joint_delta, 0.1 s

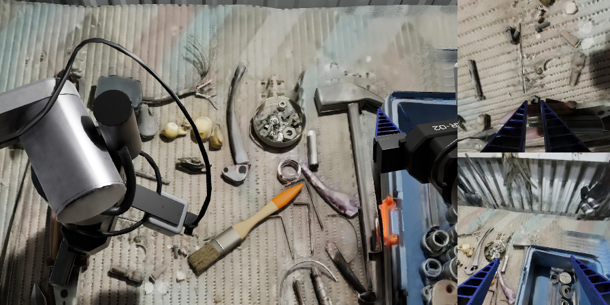R joints -11 -7 -7 -139 -15 88 -93, 437 -217 192, 81 13 -57, 16 -99 -1, 103. L joints -61 49 -65 -97 64 80 134, 359 165 20, 0 0 -100, -96 28 0, 21. Camera 140 9 831, 36 -1 -93, -2 -100 0

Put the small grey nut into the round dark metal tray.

L503495497509496495502501
